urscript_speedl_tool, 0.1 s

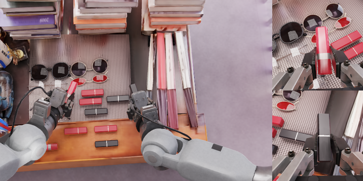R 0 1312 288, -18 76 62, 96 -1 29, 22. L -217 1311 295, 23 77 60, 94 0 -35, 20. Camera 1384, 0 97 23, 100 0 0

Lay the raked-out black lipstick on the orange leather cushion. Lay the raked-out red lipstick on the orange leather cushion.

speedl(in_tool([-0.092, -0.069, -0.069, 0.35, 0.03, -0.37]), a=5) # right
rq_move(255) # right
speedl(in_tool([-0.086, 0.064, -0.068, -0.29, 0.03, 0.36]), a=5) # left
rq_move(255) # left
